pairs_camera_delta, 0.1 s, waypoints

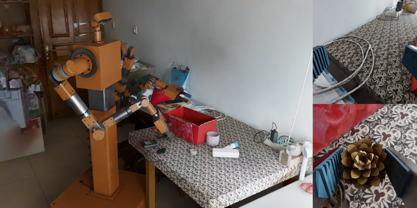R 88 192 1938, 57 76 31, 5 34 -94, 44. L 224 -40 2245, 87 46 -16, -34 34 -88, 88. Camera 873, 0 -94 -34

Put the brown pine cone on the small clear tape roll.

R: position x=-1 y=-11 z=-4 rotation rx=+0.2 ry=+0.0 rz=-0.8 grip=-10
